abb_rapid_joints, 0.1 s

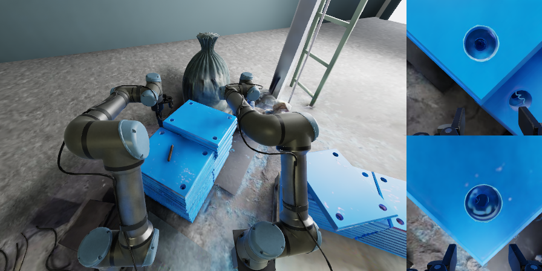R joints -84 -132 -60 -82 92 -98, 760 -343 452, -6 6 -100, 97 24 -4, 59. L joints -91 -120 -75 -78 93 75, 678 179 494, -5 3 -100, -97 -26 4, 60. Camera -126 -62 1236, 68 -3 -73, -4 -100 1
T_ROB_R: MoveAbsJ [-83.8,-132.4,-59.8,-81.7,92.4,-98.2], vmax, fine, tool0;
T_ROB_R: g_MoveTo 59.3;
T_ROB_L: MoveAbsJ [-90.6,-119.7,-74.6,-78.1,93.1,74.6], vmax, fine, tool0;
T_ROB_L: g_MoveTo 60.1;

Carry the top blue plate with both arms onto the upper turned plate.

T_ROB_R: MoveAbsJ [-83.7,-132.3,-59.9,-81.6,92.4,-98.2], vmax, fine, tool0;
T_ROB_R: g_MoveTo 59.7;
T_ROB_L: MoveAbsJ [-90.6,-120.3,-74.4,-77.8,93.1,74.5], vmax, fine, tool0;
T_ROB_L: g_MoveTo 59.6;
